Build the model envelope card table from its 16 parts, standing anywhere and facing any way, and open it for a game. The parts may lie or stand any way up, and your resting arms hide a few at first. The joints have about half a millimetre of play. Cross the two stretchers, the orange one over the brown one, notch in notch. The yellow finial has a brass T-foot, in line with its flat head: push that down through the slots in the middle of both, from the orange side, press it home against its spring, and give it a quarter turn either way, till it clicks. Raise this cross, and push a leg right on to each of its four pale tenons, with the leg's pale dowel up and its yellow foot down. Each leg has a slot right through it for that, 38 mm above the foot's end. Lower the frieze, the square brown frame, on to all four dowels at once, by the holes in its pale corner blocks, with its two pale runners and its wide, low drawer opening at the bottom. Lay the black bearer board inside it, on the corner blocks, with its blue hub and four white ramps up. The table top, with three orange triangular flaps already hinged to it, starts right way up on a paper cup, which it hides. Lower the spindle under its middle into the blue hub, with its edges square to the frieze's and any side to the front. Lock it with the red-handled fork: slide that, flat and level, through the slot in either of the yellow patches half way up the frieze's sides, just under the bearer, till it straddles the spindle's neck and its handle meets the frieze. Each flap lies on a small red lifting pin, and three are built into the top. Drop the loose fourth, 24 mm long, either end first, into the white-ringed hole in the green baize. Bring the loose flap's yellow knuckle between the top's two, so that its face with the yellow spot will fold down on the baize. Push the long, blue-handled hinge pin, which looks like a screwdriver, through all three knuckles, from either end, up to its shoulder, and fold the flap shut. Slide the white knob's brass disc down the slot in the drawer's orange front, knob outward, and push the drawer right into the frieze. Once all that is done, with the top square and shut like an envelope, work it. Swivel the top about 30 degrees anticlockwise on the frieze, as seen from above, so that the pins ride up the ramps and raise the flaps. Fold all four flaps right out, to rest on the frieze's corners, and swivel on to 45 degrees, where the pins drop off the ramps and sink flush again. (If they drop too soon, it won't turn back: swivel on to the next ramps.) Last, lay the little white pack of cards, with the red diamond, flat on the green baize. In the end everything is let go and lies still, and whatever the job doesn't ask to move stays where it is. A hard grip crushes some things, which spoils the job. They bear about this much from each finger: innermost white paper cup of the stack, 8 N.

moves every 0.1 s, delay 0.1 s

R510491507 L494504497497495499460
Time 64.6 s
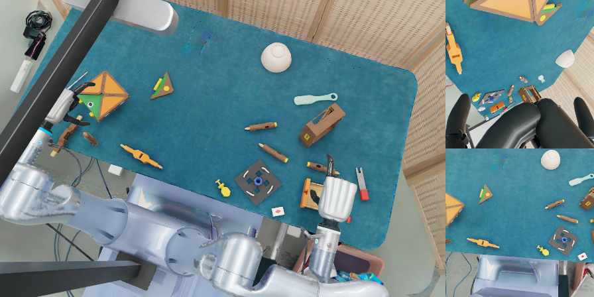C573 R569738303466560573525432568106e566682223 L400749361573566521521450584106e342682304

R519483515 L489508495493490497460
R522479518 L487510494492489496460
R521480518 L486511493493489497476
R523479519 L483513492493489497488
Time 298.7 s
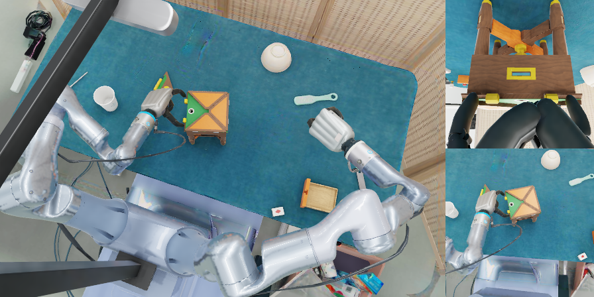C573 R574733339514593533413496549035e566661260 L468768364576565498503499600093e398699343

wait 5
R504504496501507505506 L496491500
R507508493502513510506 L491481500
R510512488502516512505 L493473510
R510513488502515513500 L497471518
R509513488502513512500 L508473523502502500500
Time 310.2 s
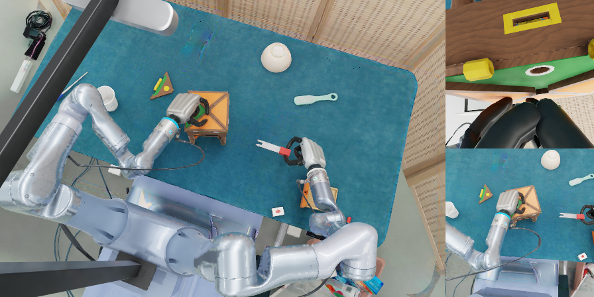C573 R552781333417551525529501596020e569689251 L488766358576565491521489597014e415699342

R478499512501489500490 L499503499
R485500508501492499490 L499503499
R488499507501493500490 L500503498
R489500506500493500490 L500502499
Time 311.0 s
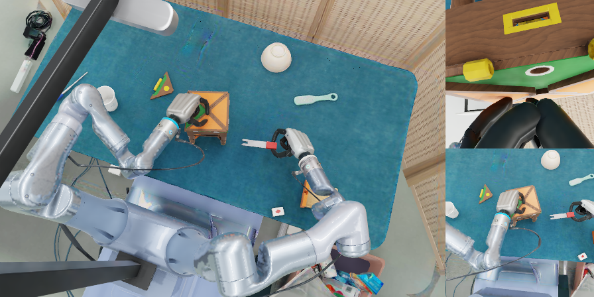C573 R542781339414550508510501599021e567690261 L488766358576565491521489597014e415700342

R492499504501495500490 L499502499
R493500504501496500490 L499502499
R495500503 L499502499
R498500501 L499502499
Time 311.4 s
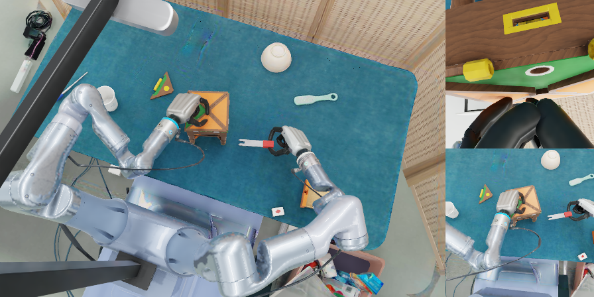C573 R540781340413550505505500600021e566690264 L488766358576565491521489597014e415700342

R499500501 L499502499
R499500501 L499502499
R498499501 L499502499
L499502499
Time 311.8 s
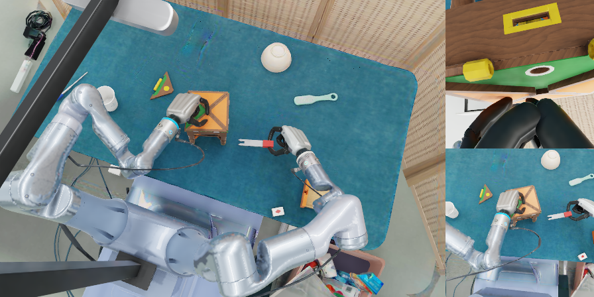C573 R540781340413550504505500600021e566690264 L488766358576565491521489597014e415700342

L499502499
L499502499
L499502499
L499502499
L499502499
L499502499
L499502499
R500497514500499500490 L499502499
R500493529500498501490 L499502499
R500492538500497501490 L499502499
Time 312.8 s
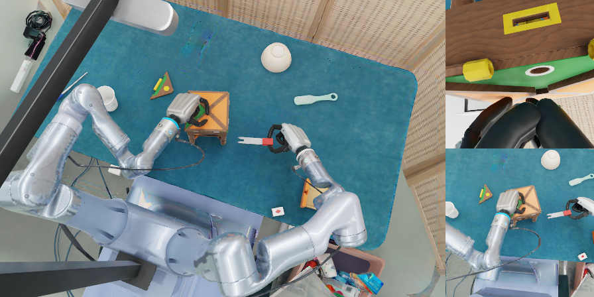C573 R540779345412548504504500600021e565690268 L488766358576565491521489597014e415700342

R501497523 L499502499
R498498519 L499502499
R495497520499499500490 L499502499
R494495524 L499502499
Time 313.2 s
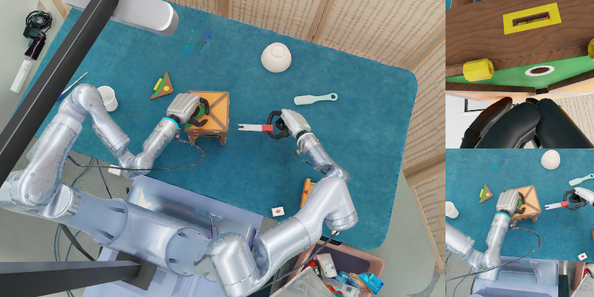C573 R539777355412547502502501600021e561691275 L488766358576565491521489597014e415700342

R497498516 L499502499
R494500510 L499502499
R492501507499499500490 L499502499
R491499507 L499502499
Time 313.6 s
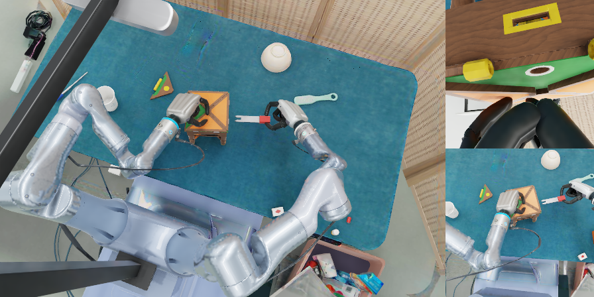C573 R537776360412547500501501600021e559691280 L488766358576565491521489597014e415700342

R493500506 L499502499
R496501504 L499502499
R494500502 L499502499
R493500501 L499502499
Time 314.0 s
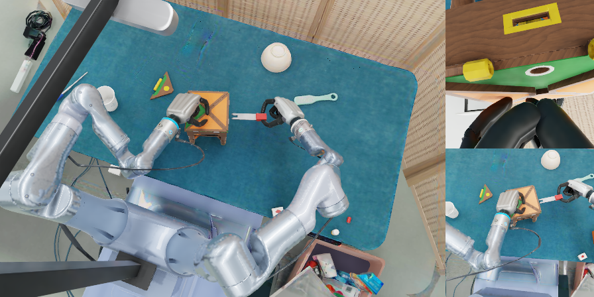C573 R534776362412548500500502600021e558691281 L488766358576565491521489597014e415700342

R492499501 L499502499
R495499502 L499502499
R498499501 L499502499
L499502499
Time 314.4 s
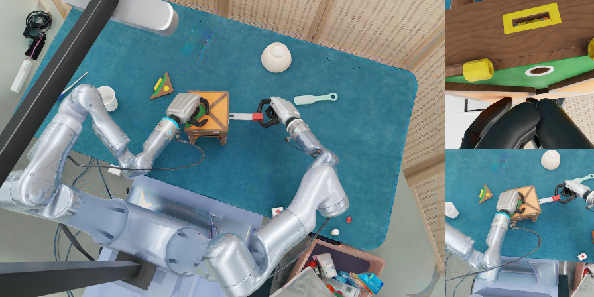C573 R532776362412547499500502600021e558690281 L488766358576565491521489597014e415700342

L499502499
L499502499
L499502499
L499502499
L499502499
L499502499
L499502499
L499502499
L499502499
L499502499
L499502499
R499500501 L499502499
L499502499
R498500501 L499502499
R497500501 L499502499
R495500501 L499502499
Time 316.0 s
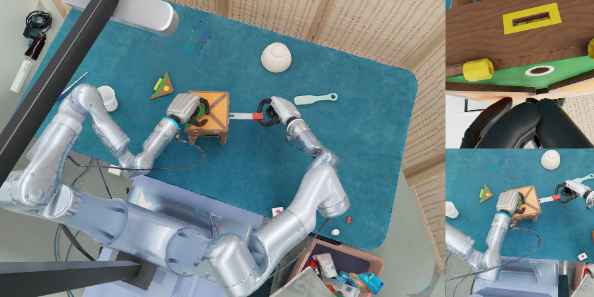C573 R532776362412547500501502600021e558690281 L488766358576565491521489597014e415700342

R493500501 L499502499
R492499501 L499502499
R492499501 L499502499
R494499500 L499502499
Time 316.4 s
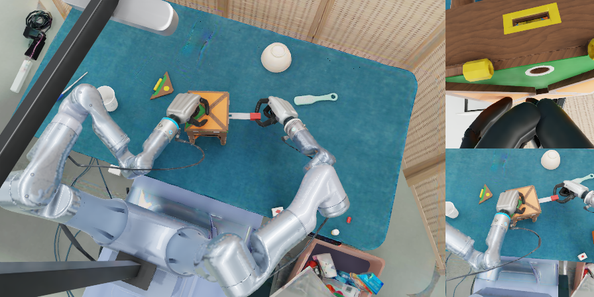C573 R529776362412547500501501600021e558690281 L488766358576565491521489597014e415700342

R496500500 L499502499
L499502499
L499502499
L499502499
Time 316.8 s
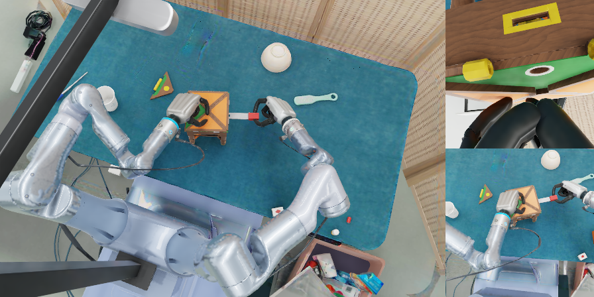C573 R528776362412547500501502600021e558690281 L488766358576565491521489597014e415700342

L499502499
L499502499
L499502499
L499502499
L499502499
L499502499
L499502499
L499502499
L499502499
R492500500 L499502499
R484500501 L499502499
R480499500 L499502499
R484499500 L499502499
R489499500 L499502499
